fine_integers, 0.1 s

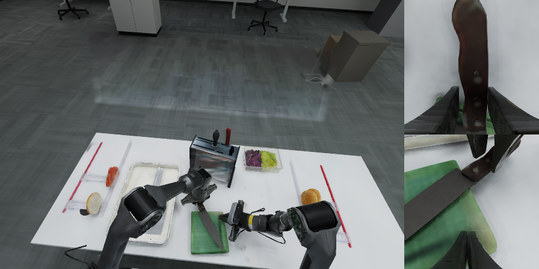R 241 -70 36, 26 78 -56, 95 -30 1, 0. L 304 35 45, 2 2 -100, 53 -85 -1, 26. Camera -57 24 897, 66 2 -75, 6 -100 3
24145,-7046,3565,-19184,-14141,-10246,0,30442,3473,4471,-30019,-8603,-364,2646

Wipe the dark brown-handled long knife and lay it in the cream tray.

23762,-7308,2994,-19347,-14312,-9905,0,31013,3285,3294,-30224,-8509,-859,0
